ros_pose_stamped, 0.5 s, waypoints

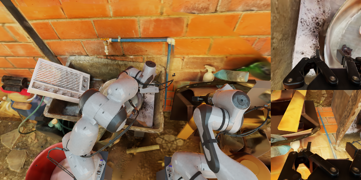R 349 -363 406, 48 0 -87, 1 100 1, 89. L 527 -22 146, -1 7 -100, -18 98 7, 50. Camera -109 21 1187, 53 2 -85, 7 -100 2
right_pose: {position: {x: 0.3485, y: -0.3629, z: 0.4064}, orientation: {x: 0.004, y: 0.968, z: 0.002, w: 0.250}}
right_gripper: {position: 0.0888}
left_pose: {position: {x: 0.5268, y: -0.0217, z: 0.1464}, orientation: {x: 0.089, y: -0.995, z: -0.033, w: 0.004}}
left_gripper: {position: 0.0502}

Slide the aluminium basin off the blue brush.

left_pose: {position: {x: 0.5359, y: -0.0206, z: 0.1454}, orientation: {x: 0.102, y: -0.992, z: -0.069, w: -0.002}}
left_gripper: {position: 0.0503}
